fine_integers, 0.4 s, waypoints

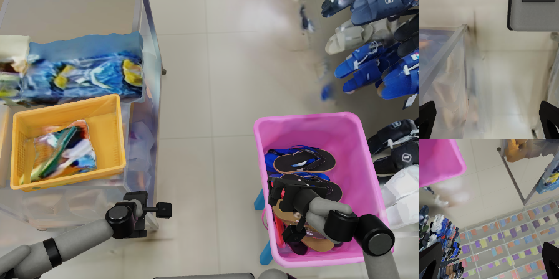R 311 -235 1074, 71 21 -68, 3 95 33, 89. L 309 176 803, 0 0 -100, -100 1 0, 89. Camera 29 -34 1921, 44 -2 -90, -6 -100 -1
31121,-23491,107366,1911,23349,3785,8885,30931,17564,80289,22093,-22321,53,8888

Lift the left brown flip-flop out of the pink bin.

36594,-21001,108273,4802,24229,8260,8885,30910,17762,80190,22093,-22321,53,8888
